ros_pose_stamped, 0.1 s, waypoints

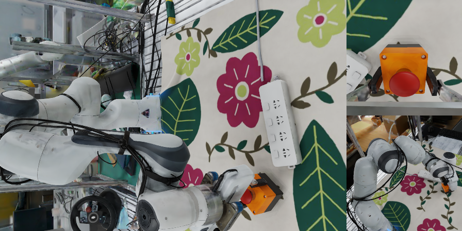R 534 -216 62, 0 0 -100, -59 -81 0, 72. Camera 1058 -13 673, -83 0 -56, 56 0 -83
pose: {position: {x: 0.5340, y: -0.2163, z: 0.0617}, orientation: {x: -0.951, y: 0.311, z: -0.001, w: 0.001}}
gripper: {position: 0.0720}

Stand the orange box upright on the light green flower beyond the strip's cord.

pose: {position: {x: 0.5259, y: -0.2145, z: 0.0725}, orientation: {x: -0.953, y: 0.304, z: 0.001, w: 0.000}}
gripper: {position: 0.0614}
